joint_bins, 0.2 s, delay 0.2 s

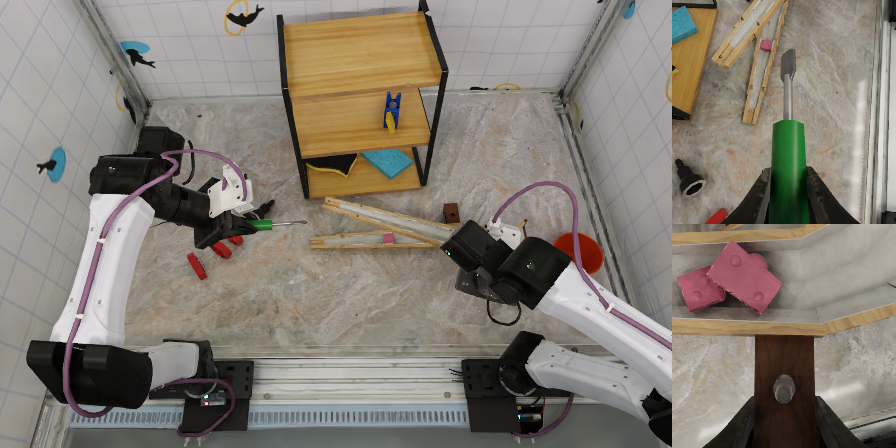R joints 47 52 49 -73 19 62, 152 -228 152, 40 -8 -91, -30 -95 -5, 30. L joints -5 71 78 -83 40 70, 208 179 266, 13 -66 -74, -98 -19 -1, 18. Camera -179 5 951, 49 3 -87, 0 -100 -4

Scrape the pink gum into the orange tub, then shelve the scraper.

117 125 127 129 125 121 43 128 128 128 128 128 128 11
